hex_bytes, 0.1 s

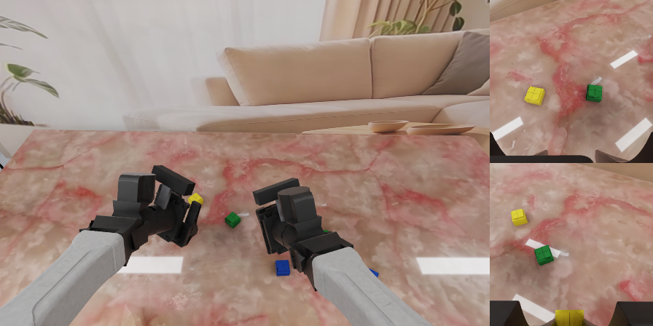R 64 624 339, -30 68 67, 92 0 40, 28. L -146 611 359, 42 67 62, 84 -1 -55, 56. Camera 709, 0 73 68, 100 0 0

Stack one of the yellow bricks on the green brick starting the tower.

88E7FE8A08DE80F744C2B7CF75D7508748157B03E6
